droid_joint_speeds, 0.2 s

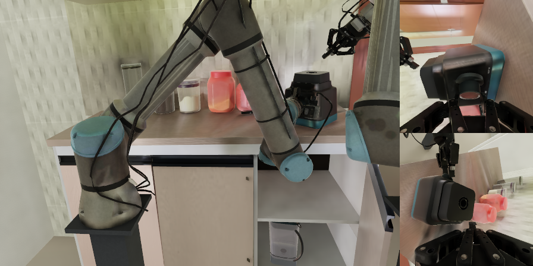R joints 66 -63 68 78 44 -170, 596 -284 933, 37 63 -68, 35 59 73, 0. L joints 12 -42 109 -231 -30 -98, 486 -156 766, 94 -29 -15, -11 15 -98, 47. Camera -581 55 1019, 94 14 -31, 12 -99 -6

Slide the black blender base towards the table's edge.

[0.00, 0.00, 0.00, 0.00, 0.00, 0.00, 1.00, -0.04, -0.02, 0.07, 0.00, 0.09, -0.04, 0.91]
